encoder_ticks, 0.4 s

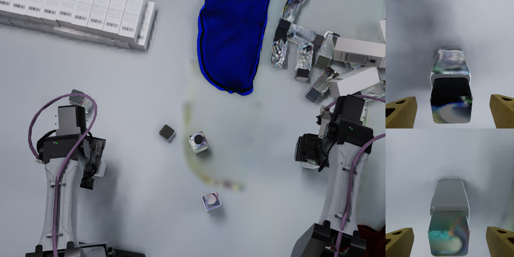R joints -9 109 88 -71 0 -8, 341 -265 94, -4 0 -100, -1 -100 0, 65. L joints 16 84 59 -66 0 -71, 227 275 95, -1 0 -100, 100 -4 -1, 65. Camera 146 10 1259, 18 3 -98, 17 -98 0
1944,3288,3044,1243,2052,1955,65,2232,3000,2724,1295,2049,1235,65

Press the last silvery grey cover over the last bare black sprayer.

1943,3272,3073,1203,2052,1954,66,2204,2993,2803,1218,2052,1210,66
